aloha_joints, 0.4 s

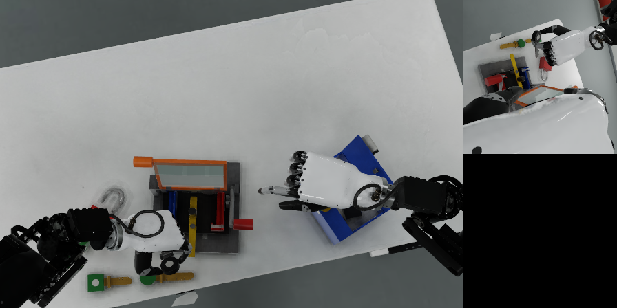R joints 14 -49 63 106 -115 -8 35, 324 -96 303, 2 78 -63, 41 57 72, 51, tips -18 110 203, -17 182 218, -32 110 174, -53 115 167, -72 125 156. L joints -86 33 33 -83 85 2 -37, 268 112 159, -65 -7 -76, 26 -96 -13, 33, tips 30 110 190, 33 180 200, 39 126 148, 60 131 142, 81 134 135. Camera 170 16 1276, 25 -6 -97, -24 -97 0
[-1.508, 0.583, 0.573, -1.448, 1.490, 0.030, -0.653, 0.40, 0.030, 0.110, 0.190, 0.033, 0.180, 0.200, 0.039, 0.126, 0.148, 0.060, 0.131, 0.142, 0.081, 0.134, 0.135, 0.243, -0.858, 1.092, 1.844, -2.001, -0.147, 0.619, 0.57, -0.018, 0.110, 0.203, -0.017, 0.182, 0.218, -0.032, 0.110, 0.174, -0.053, 0.115, 0.167, -0.072, 0.125, 0.156]

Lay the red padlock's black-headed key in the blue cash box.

[-1.437, 0.490, 0.513, -1.273, 1.052, -0.345, -0.714, 0.00, 0.030, 0.110, 0.190, 0.033, 0.180, 0.200, 0.039, 0.126, 0.148, 0.060, 0.131, 0.142, 0.081, 0.134, 0.135, 0.289, -0.855, 1.002, 1.846, -2.012, -0.188, 0.573, 0.63, -0.018, 0.111, 0.203, -0.017, 0.182, 0.218, -0.032, 0.110, 0.174, -0.053, 0.115, 0.167, -0.072, 0.125, 0.156]
